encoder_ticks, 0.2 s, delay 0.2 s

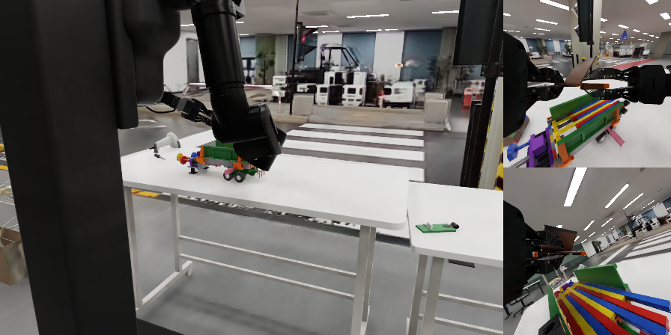R joints 3 -13 7 -88 -128 41 -9, 476 -42 198, 69 72 -3, -34 29 -90, 17. L joints -37 47 -65 -106 -37 11 -16, 523 25 199, 64 -63 -44, -35 28 -90, 5. Camera -728 -628 412, 89 37 -27, 39 -92 0
2079,1897,2129,1052,595,2510,1940,17,1632,2586,1303,839,1626,2169,1865,5

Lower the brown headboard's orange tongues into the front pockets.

2095,1887,2121,1039,587,2517,1941,20,1632,2586,1303,839,1626,2168,1865,0
